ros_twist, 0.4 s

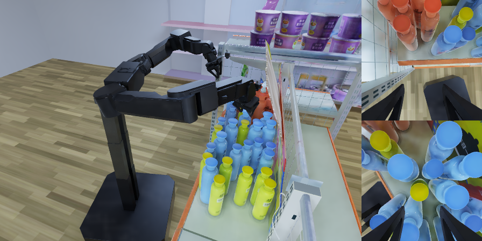R 700 -94 244, 26 26 -93, 74 -68 1, 51. L 577 230 291, 45 -13 -88, -27 -96 1, 54. Base. Camera 497 -962 770, -10 82 -56, 99 12 0

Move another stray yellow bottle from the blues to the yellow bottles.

right_twist: {linear: {x: 0.009, y: 0.030, z: -0.002}, angular: {x: -0.02, y: 0.02, z: -0.03}}
right_gripper: {position: 0.051}
left_twist: {linear: {x: -0.028, y: 0.013, z: 0.004}, angular: {x: 0.01, y: 0.01, z: -0.04}}
left_gripper: {position: 0.056}
cmd_vel: {linear: {x: 0.000, y: 0.000}, angular: {z: 0.000}}
